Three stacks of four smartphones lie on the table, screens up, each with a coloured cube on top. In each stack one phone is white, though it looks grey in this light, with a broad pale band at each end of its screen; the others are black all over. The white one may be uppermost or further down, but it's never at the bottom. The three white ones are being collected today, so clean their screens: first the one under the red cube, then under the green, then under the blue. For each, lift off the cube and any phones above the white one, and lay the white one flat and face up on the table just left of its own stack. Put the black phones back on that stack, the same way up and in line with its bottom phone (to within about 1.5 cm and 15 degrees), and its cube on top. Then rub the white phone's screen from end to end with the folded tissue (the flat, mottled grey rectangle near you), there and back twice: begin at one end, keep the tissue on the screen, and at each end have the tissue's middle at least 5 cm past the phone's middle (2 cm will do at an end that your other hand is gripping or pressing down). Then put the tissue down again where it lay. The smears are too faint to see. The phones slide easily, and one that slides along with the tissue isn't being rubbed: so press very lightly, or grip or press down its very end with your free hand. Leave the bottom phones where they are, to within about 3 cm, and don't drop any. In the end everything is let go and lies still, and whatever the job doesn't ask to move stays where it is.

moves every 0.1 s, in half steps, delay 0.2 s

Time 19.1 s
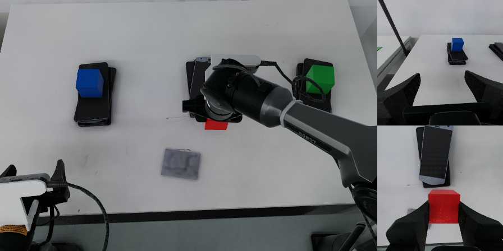C566 R513659330501597525600499498048 L422653299491540591599497511094

R501544496
R501542496
R501538496
R504536496
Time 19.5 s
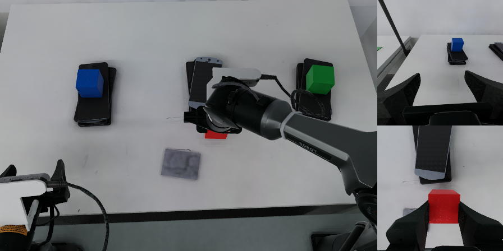C566 R513665326500596526600501498048 L422653299491540591599497511094

R504532496
R503532497
R503532497
R504530499
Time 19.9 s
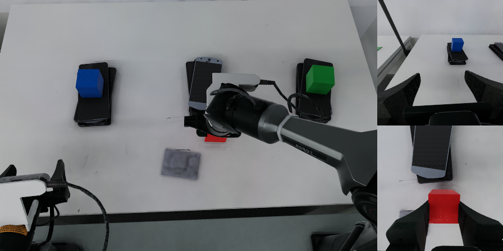C566 R513668326500596527600501498048 L422653299491540591599497511094

R504526499
R504520499
R504516499
R504516499
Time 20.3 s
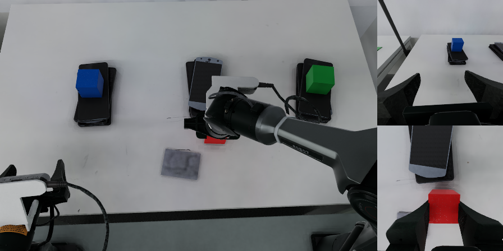C566 R513671326500596527600501498048 L422653299491540591599497511094

R504516499
R504512499
R503506500
hold
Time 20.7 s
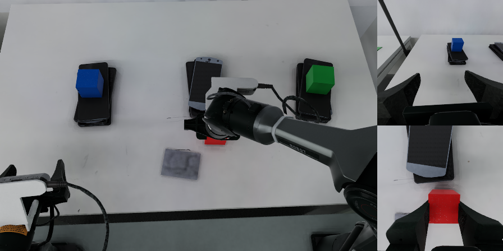C566 R513672325501597526600500498048 L422653299491540591599497511094

hold
R500500500499500501520
R500498500499500501520
R499500499500500500512
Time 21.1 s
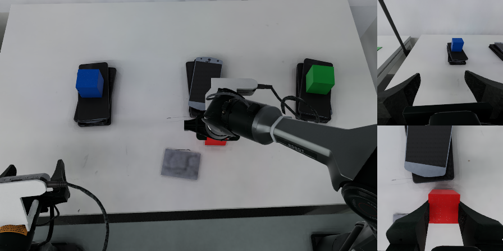C566 R513673325501597525600499498051 L422653299491540591599497511094

hold
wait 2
R500476500
R500452500
R496432532499498501527
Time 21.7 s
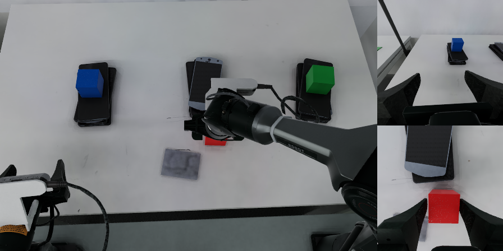C566 R513672325501597526600499498067 L422653299491540591599497511094

R490424564499496501527
R488440585499496501514
R490462586497496500500
R492478578
